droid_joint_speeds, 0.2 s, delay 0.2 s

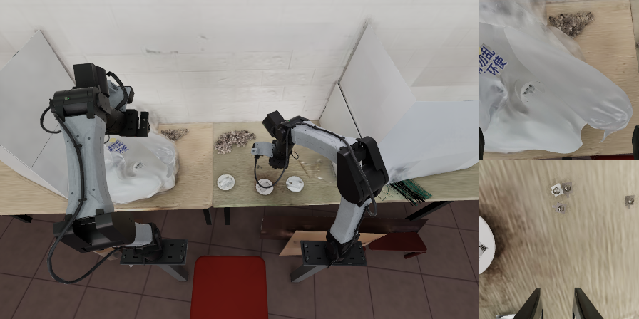R joints 31 105 76 -55 1 -50, 311 -118 62, 11 5 -99, 98 -17 10, 22. L joints 12 76 98 -83 6 10, 274 341 306, 49 0 -87, 1 -100 1, 98. Camera -186 41 867, 54 -2 -84, 0 -100 3

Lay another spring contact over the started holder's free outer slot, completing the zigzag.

[0.05, 0.24, 0.27, -0.06, 0.02, 0.02, 0.77, 0.00, 0.00, 0.00, 0.00, 0.00, 0.00, 0.00]
